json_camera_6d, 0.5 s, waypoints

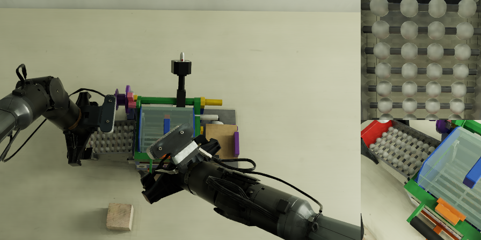R -31 77 711, -51 -14 85, 76 -54 37, 98. L -196 45 843, 22 42 88, -2 91 -42, 80. Camera 849, 4 -42 -91
{"right": {"position": [-0.031, 0.077, 0.711], "rotation": [-0.407, -0.830, -0.381, 0.758, -0.540, 0.366], "gripper": 0.098}, "left": {"position": [-0.196, 0.045, 0.843], "rotation": [0.975, -0.076, -0.207, -0.020, 0.906, -0.423], "gripper": 0.080}}

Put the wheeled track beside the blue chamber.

{"right": {"position": [-0.031, 0.076, 0.711], "rotation": [-0.408, -0.830, -0.381, 0.758, -0.540, 0.366], "gripper": 0.099}, "left": {"position": [-0.192, 0.047, 0.846], "rotation": [0.974, -0.079, -0.211, -0.019, 0.904, -0.428], "gripper": 0.040}}
